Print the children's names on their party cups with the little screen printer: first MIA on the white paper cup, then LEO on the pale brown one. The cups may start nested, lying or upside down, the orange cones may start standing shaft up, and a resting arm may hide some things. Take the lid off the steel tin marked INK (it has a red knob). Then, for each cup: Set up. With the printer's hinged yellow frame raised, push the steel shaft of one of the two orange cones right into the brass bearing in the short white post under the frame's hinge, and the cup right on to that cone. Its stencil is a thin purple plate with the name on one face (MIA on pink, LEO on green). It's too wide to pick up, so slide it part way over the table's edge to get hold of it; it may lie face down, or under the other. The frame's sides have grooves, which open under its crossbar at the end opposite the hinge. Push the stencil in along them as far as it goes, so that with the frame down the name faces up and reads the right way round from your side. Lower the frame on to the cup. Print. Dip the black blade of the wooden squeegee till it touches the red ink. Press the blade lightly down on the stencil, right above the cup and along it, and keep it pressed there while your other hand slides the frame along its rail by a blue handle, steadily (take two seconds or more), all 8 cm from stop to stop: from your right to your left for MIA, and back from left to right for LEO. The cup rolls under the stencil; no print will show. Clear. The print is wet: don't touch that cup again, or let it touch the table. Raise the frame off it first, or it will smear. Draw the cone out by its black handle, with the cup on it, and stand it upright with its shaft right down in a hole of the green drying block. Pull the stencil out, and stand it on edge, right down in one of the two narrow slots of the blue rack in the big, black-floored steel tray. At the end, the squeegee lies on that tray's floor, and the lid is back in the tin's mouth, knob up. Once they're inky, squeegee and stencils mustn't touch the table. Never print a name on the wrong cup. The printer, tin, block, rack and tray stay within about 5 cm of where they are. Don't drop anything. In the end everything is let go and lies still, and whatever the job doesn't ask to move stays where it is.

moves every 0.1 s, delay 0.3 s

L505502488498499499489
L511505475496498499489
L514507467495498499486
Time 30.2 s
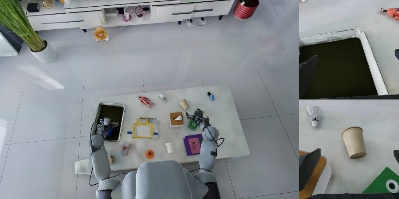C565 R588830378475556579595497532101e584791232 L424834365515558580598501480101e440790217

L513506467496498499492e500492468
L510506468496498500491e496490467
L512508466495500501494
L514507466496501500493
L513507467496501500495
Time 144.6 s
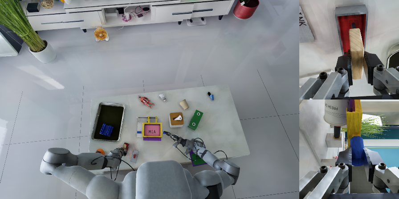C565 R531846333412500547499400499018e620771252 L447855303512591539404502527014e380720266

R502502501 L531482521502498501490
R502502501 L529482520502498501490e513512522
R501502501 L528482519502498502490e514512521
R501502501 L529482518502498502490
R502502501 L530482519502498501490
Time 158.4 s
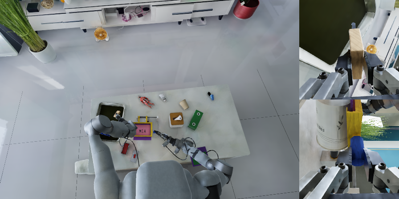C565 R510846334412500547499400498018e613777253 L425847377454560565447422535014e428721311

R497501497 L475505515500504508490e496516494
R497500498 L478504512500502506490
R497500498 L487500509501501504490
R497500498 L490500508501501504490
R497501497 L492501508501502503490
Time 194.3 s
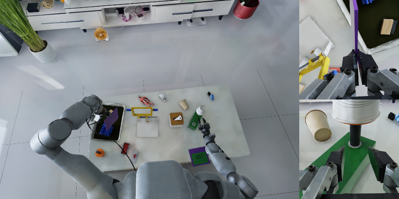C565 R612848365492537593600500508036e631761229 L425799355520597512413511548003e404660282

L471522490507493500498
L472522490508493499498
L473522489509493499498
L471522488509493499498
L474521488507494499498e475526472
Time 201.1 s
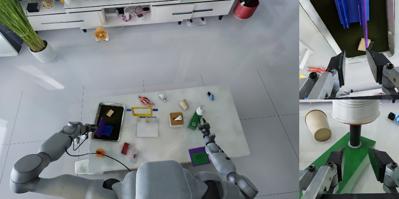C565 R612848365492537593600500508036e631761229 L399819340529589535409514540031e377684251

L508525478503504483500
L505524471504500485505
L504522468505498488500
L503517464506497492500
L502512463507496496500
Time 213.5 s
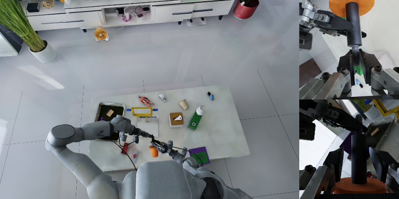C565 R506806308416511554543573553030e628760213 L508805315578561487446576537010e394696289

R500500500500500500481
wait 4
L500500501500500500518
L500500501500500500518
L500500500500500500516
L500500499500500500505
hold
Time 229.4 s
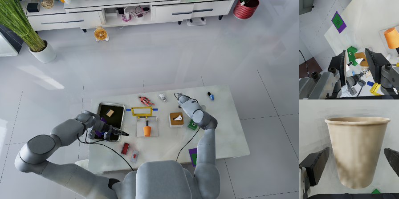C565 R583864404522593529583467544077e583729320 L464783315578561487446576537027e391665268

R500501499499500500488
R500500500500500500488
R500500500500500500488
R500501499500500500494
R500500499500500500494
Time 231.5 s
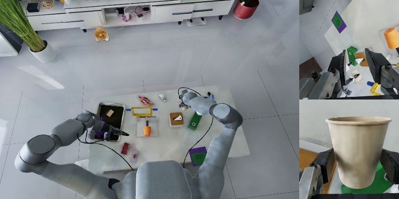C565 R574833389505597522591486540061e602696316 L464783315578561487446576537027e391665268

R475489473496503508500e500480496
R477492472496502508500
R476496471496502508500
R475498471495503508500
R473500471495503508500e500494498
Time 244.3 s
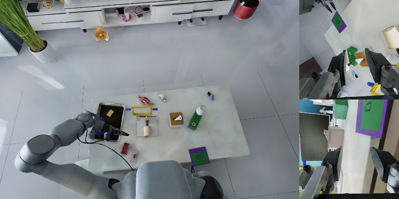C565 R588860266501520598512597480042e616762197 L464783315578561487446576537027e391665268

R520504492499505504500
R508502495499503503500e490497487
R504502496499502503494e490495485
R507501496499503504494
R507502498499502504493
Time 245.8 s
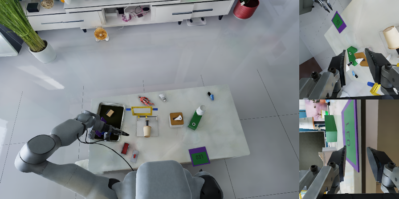C565 R605865260510526596501596474033e610758185 L464783315578561487446576537027e391665268

R495499500
R496499500
R497499501
R498499500
hold
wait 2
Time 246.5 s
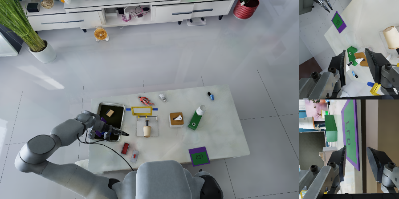C565 R604865260510526596499596474033e610759185 L464783315578561487446576537027e391665268

hold
R499502511
R499505522499501501500
R501506529
R502504528e495508504
R503505525e494508503
R504505524
R502501516501500500468
R501498507501500500468
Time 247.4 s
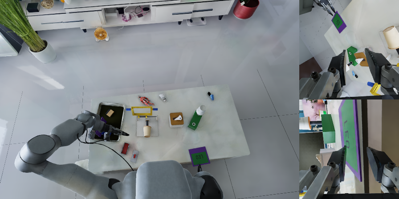C565 R604868270511528595498596472033e610760187 L464783315578561487446576537027e391665268

R501489502500499499478
R501482503499499499492
R500477503500500500493
R500476503500501501494e508481488
R500487501e503487491
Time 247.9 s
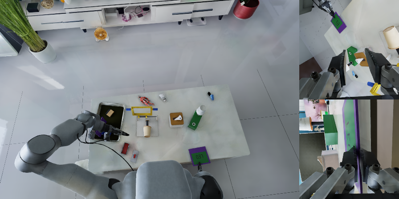C565 R604866275510526596499596474008e610760188 L464783315578561487446576537027e391665268

R501496499
R501499501
R501499502
R500499502
R500499502
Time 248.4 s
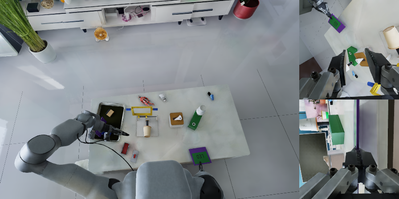C565 R604859275511527596498596473003e613754184 L464783315578561487446576537027e391665268

R500499502
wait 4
R501484501 L507498504504505498500
R501469500 L513495508508511496500
R500476499 L510496507506509497500
R493478502501497499498 L510497507507509497500
R489473507503495497498 L513496508509512496500
R481474512505491496498e506492500 L516494510510514496500
R475480515507489495498e502501503 L516495511511514496500
R476484517507489495498 L516495511511514495500
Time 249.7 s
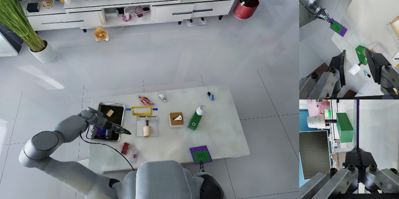C565 R603848277509525596501597474003e618747183 L469781317579559482458573554027e393667273

R476484517508488495498 L516495510511514495500
R476484517508488495498 L516495510511514495500
R476485516507488495498 L517494510510514495500
R476484516508488495498 L516495511510514495500
R475483517508488495498 L516495511511514495500
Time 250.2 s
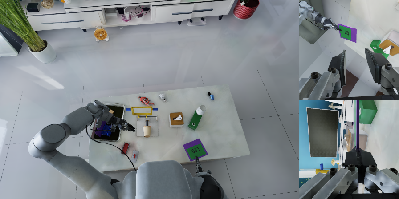C565 R591838285491513599513598488003e621746186 L477778322578556473480563575027e397669281

R475483517508488495498 L509497507506508497500
R475483517508487495498e506504512 L503499503
R474482517508487496498e505505513
R477482518509487496498
R476481517509487496498
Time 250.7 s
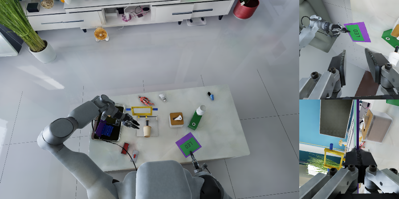C565 R577829294467501594524597508003e626749194 L484776326576555466500552585027e402671288

R476482516509487496498
R475482515508486496498
R475481517509486496498
R476480517509486496498 Le496502497
R476480516509486496498 Le496502497
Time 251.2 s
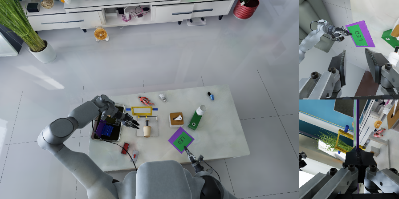C565 R566821302448492585528593526003e630750202 L484776326576555466500552585027e402671288

R476479515509486495498
R476479515509487495498e505503519
R476478515508487496498e504503518
R477478516508487496498
R477476516509486495498
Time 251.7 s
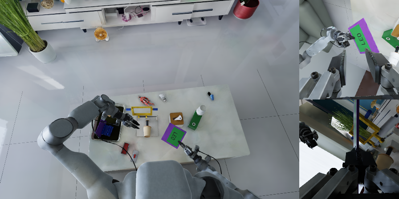C565 R554811309427485567526584547003e634751214 L484776326576555466501552585027e401672288

R477476514509486495498
R477476514509486495498
R477476513508486495498
R477474514508487494498
R477474513509487494498
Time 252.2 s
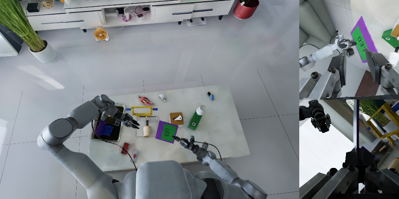C565 R541800317411485542519573566003e637752226 L484776326576555466501552585027e401672287

R476472511509486494498
R477471511509485493498
R485479508506491496498
R487480507505492497498e496504515
R486484503504491495498
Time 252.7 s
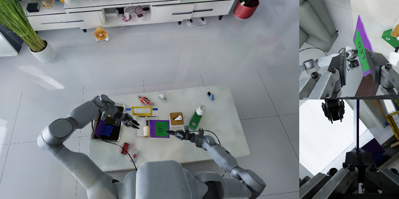C565 R531789322402492520510563577003e638753237 L484776326576555466501552585027e401672287

R485477508506491496498
R491485505504495498498
R492489502503496498498
R492491500502495497498
R493488502503495497498
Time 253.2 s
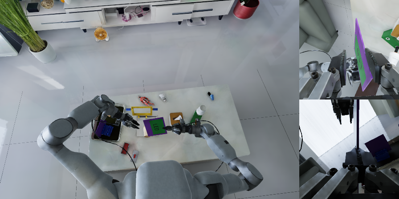C565 R524780326400499504503555584003e637753247 L484776326576555466501552585027e401672287

R494490502503496498498
R494493500502497499498
R494493500501497499498
R495493500501497498498
R495492501502497498498
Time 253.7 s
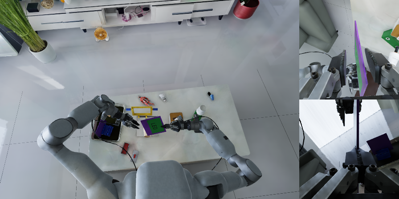C565 R521776327400504498500551586003e636753251 L484776326576555466501552585027e401672287

R496495500
R498498499
R499500498
hold
hold
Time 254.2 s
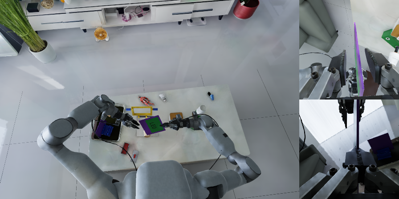C565 R519773328400507494498549587003e636753254 L484776326576555466501552585027e401672288

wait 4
L510507497
L518512495
L518509493500501499500
L515507495
L514507496
L513506494
L509504496
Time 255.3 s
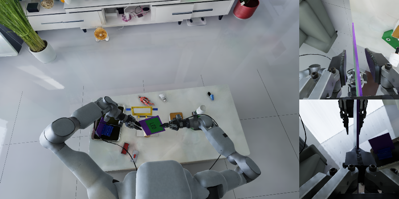C565 R519773327400507494498549587003e635753254 L489780325576555467500552586027e402674289

L508503497
L508503497
L509503497
L508503497
L508503497
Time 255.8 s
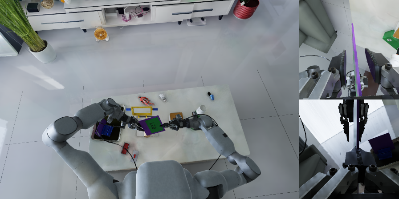C565 R519773327400507494498549587003e635753254 L493783324576555467500552586027e404675291

L506502497
L504500498500501499473
L503499499500501499473
L502499500500500500483
hold
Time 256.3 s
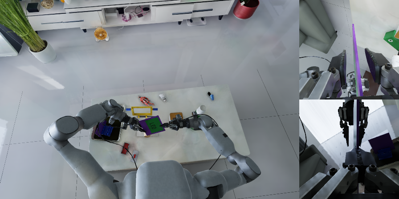C565 R519773327400507494498549587003e635753254 L495784323576555466500552586023e404676292

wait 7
R500500500500500500518
R500500500500500500518
R500500500500500500515
R500500500500500500505
hold
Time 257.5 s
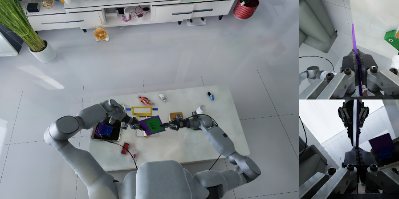C565 R519773327400507494498549587010e635753254 L496784322577555466501552586003e405675293

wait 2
R514499501
R527498502
R536501508500502499500
R535503510501503498500
R526514516503506494500
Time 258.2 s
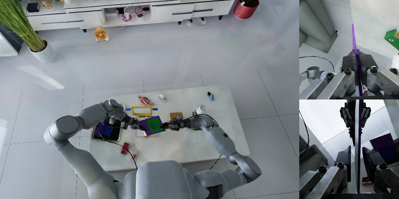C565 R522772327400506493497549587020e636752254 L496784322576555466501552586003e405675293

R518522521504509491500
R512527521504509491500
R511528520505507492500
R510529520505506492500 L501499505496494500498
R510529521504506492500 L503498510491487501498
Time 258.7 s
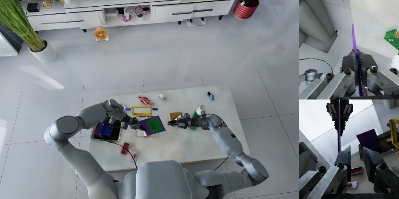C565 R534778333401515503509544589020e640746251 L496784323577555466501552586003e405676292

R510528520504506492500 L503499512489484501498
R511528521505507492500 L503499510488485501498
R512528520504507492500 L504499510488485501498
R512529519504507492500e496508496 L504499510488485501498
R513529519504508491500e496508495 L504499509488485501498
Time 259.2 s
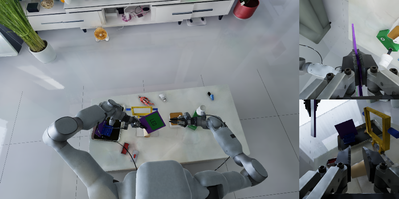C565 R538792343405528515525534591020e640747251 L497783327581552474486561578003e403676291

R513527520504509491500 L504498509488485502498
R514526519504508491500 L505497509488485502498
R512526518504508491500 L505497510488486501498e493502494
R513527518503508491500 L504498509487486501498e494503495
R512527517503508492500 L505497510487486500498
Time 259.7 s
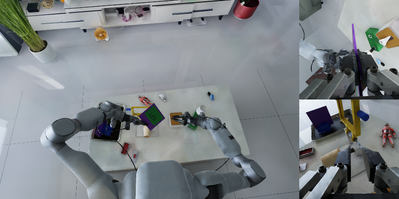C565 R544805353414541530542522588020e638750250 L499782333585550487465575556003e401676290

R512528518503508491500 L505496509488486501498
R513529518503509491500 L503496511488486501498
R513528518503509491500 L503496509487487501498
R513529518503509491500 L502497509487487501498
R508518510501506495500e493511498 L503496509487487501498
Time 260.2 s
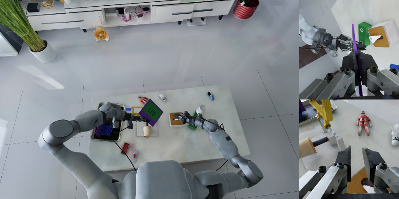C565 R550818363427551545557508582020e637753249 L501780339587550499452584527003e400675288

R503507502e496506497 L502497509486487501498e512486504
R503501501 L502497509486488501498e514485505
R502501500 L501497510486488501498
R501501499 L500496511486488500498
R502501500 L499496511486488500498
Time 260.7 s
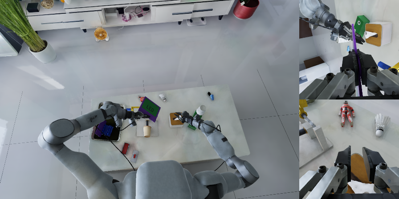C565 R554826368437556554565500576020e634757249 L502778346585552509449585490003e403670288

R502501500 L498496512486488500498
L498496511485489500498
L497496512485490499498
L496496513485490499498e500502502
R502501500 L495496514485490499498e494507500
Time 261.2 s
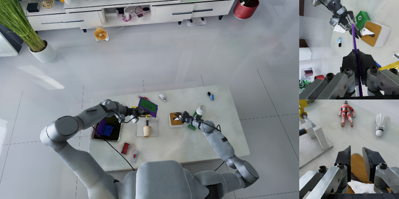C565 R554827368437556554565500576020e634757249 L502775351583554514455580460003e408665290

L498492514484490496498
L497493514484491496498
L494496513484492497498e495513504
L493497513484493497498e486521502
L495493515484492495498
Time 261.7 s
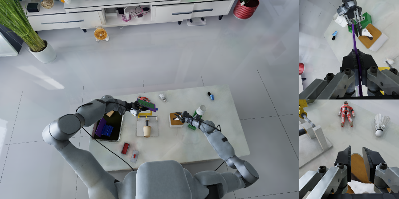C565 R554827368437556554565500576020e634757249 L500771358583555513470563429003e410666292

L496493516483493495498
L494495515483494495498e488528505
L493496516484494495498e484535503
L493492517483493493498
L494493516483494494498
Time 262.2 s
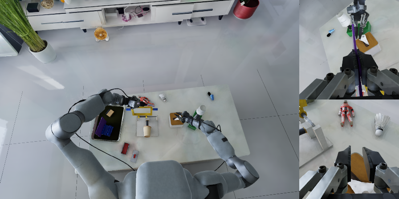C565 R554827368437556554565500576020e634757249 L497769364584554508482541411003e409672294

L493496515483495494498e499527509
L493497514483495494498e500529509
L492496516483494494498
L495497511491497497498
L497498508492497497498
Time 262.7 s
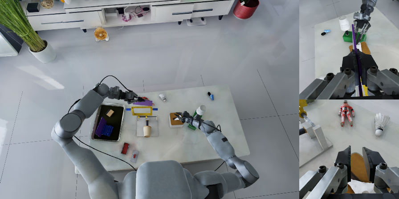C565 R554827368437556554565500576020e634757249 L493766370588547501494512401003e406685297

L497498506489497497498
L496500507490497497498
L499499506494498498498
L500503502497499499498
L502506500e499510500
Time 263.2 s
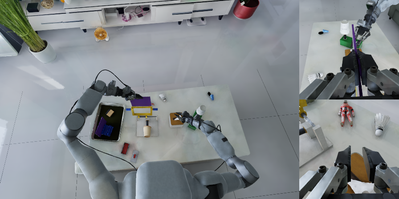C565 R554827368437556554565500576020e634757249 L490764376591541498502490401003e407693300

L502508498e498512500
L501507499499500498498
L500504500
L501502499
L503499499
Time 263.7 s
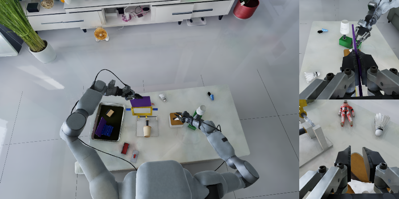C565 R554827368437556554565500576020e634757249 L489766376591541498503487401003e408696301

L503499499
L503499499
L503499499
L503499499
L503499499
L502500499
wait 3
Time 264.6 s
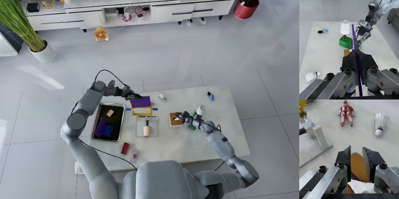C565 R554827368437556554565500576020e634757249 L489767376592540498503486401003e408698301

hold
L500503499
L500506499
L500509498
L500510499
L500511499
L499512499
L495509499
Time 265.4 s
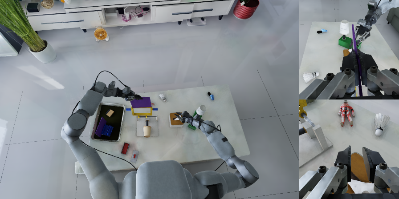C565 R554827368437556554565500576020e634757249 L490769376592539497503486401003e408699302

L492505499
L496506499500500503498
L500509500500500505498e499501499
L503507499499501505498e500500500
L503507499499500504498
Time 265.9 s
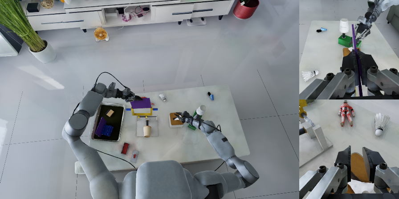C565 R554827368437556554565500576020e634757249 L489773375592540497503486401003e408700302

L503508499500500504498
L503508498500501504498
L503507499500501504498
L501504500
hold
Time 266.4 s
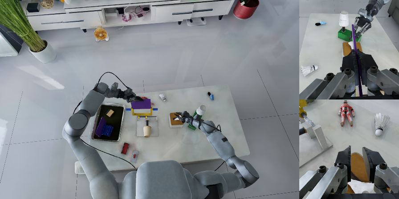C565 R554827368437556554565500576020e634757249 L491776375589546496503486401003e408700302

hold
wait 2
L499509499
L499516498
L499527496
L499532495
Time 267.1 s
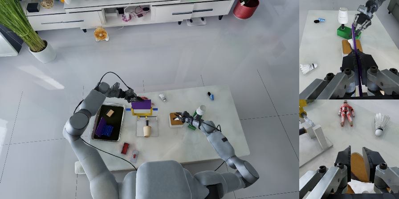C565 R554827368437556554565500576020e634757249 L491777375588548496503487401003e409700303

L499534495
L499530495
L499523497e499518499
L499518497e499516499
L499515498
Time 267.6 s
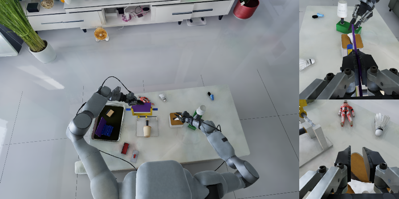C565 R554827368437556554565500576020e634757249 L491789373588548496503487401003e411706304

L499513498
L500511498
L500510499
L500509499
L500509498
